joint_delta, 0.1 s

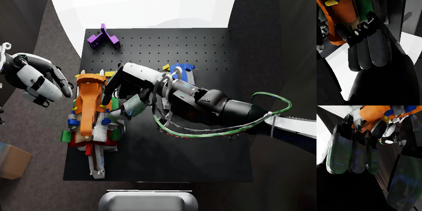R joints -25 -84 66 18 16 -26, 374 137 139, -45 89 3, -88 -45 17, 24, tips 40 96 68, 43 49 76, 23 76 1, 39 72 -12, 53 71 -25. L joints 22 -58 107 125 -70 -138, 401 245 157, -20 -97 11, 44 -19 -88, 25, tips 33 -98 76, 36 -51 82, 15 -76 10, 30 -76 -4, 44 -76 -15. Camera 144 0 700, 39 3 -92, 2 -100 -3

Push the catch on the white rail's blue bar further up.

R504511500481493517506i500500500 L500500500500500500505t500501500i500500500
